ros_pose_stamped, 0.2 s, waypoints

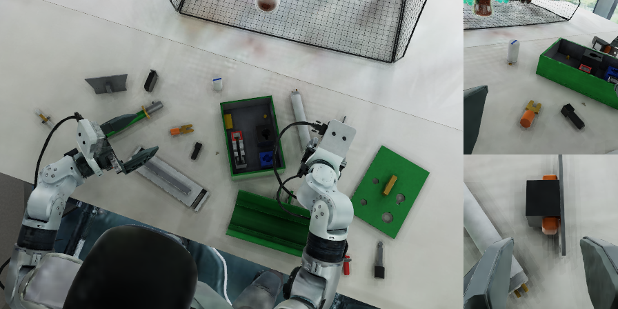R 389 -172 45, 71 -5 -70, -12 -99 -4, 45. L 280 172 101, 78 -62 -8, -60 -78 20, 82. Camera 83 -81 889, 26 10 -96, 33 -95 -1
right_pose: {position: {x: 0.3888, y: -0.1721, z: 0.0452}, orientation: {x: 0.921, y: -0.062, z: 0.384, w: 0.003}}
right_gripper: {position: 0.0447}
left_pose: {position: {x: 0.2797, y: 0.1718, z: 0.1013}, orientation: {x: 0.715, y: -0.170, z: 0.613, w: 0.289}}
left_gripper: {position: 0.0824}

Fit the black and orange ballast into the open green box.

right_pose: {position: {x: 0.3935, y: -0.1691, z: 0.0476}, orientation: {x: 0.922, y: -0.057, z: 0.382, w: 0.028}}
right_gripper: {position: 0.0444}
